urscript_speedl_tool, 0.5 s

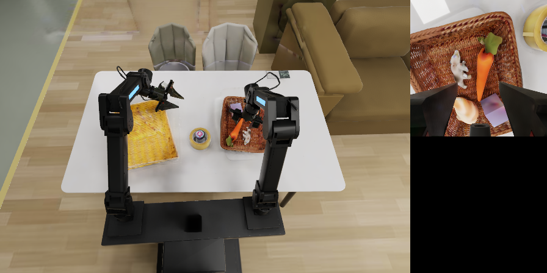R 183 889 534, -10 99 6, -93 -11 35, 56. L -120 818 615, 83 56 3, -52 79 -34, 50. Camera 1052, 0 88 47, 100 0 0

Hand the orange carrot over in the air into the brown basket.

speedl(in_tool([0.007, -0.028, -0.055, 0.00, 0.00, 0.00]), a=5) # right
rq_move(102) # right
speedl(in_tool([0.000, 0.000, 0.000, 0.00, 0.00, 0.00]), a=5) # left
rq_move(119) # left
